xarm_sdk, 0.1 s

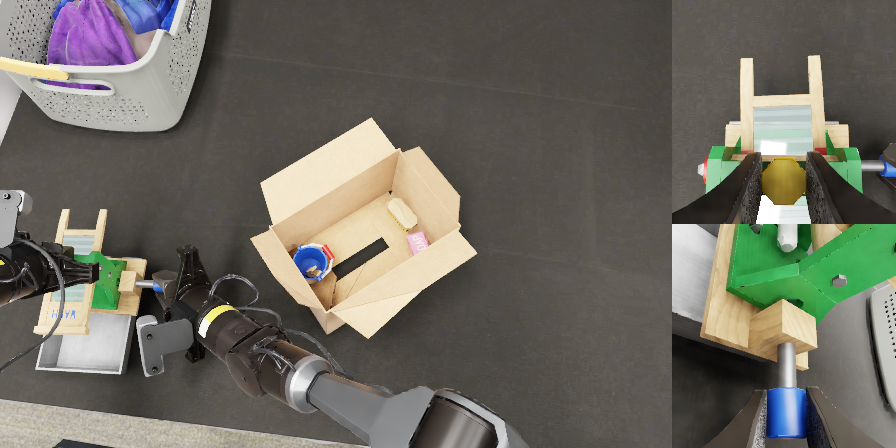R 271 248 68, 44 74 -51, 72 5 69, 19. L 267 353 173, 48 2 -87, 5 -100 1, 22. Camera 85 -12 854, 36 4 -93, 12 -99 0
right.set_servo_cartesian([271.1, 248.0, 68.3, 126.2, -30.6, 128.9])
right.set_gripper_position(161)
left.set_servo_cartesian([267.3, 353.2, 172.5, 179.3, -29.0, 3.2])
left.set_gripper_position(186)

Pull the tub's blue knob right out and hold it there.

right.set_servo_cartesian([272.0, 244.0, 67.2, 126.7, -30.8, 128.1])
right.set_gripper_position(65)
left.set_servo_cartesian([267.4, 354.3, 199.5, 179.9, -29.6, 3.4])
left.set_gripper_position(95)
